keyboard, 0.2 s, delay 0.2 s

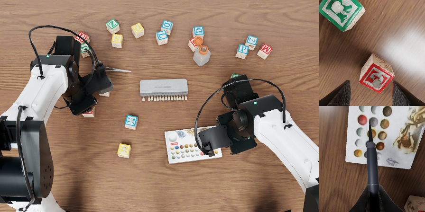R 199 845 226, -8 100 3, -34 -6 94, 8. L -190 851 329, 9 99 6, 54 0 -84, 41. Camera 910, 2 93 35, 100 -2 0

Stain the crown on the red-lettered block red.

R> x8
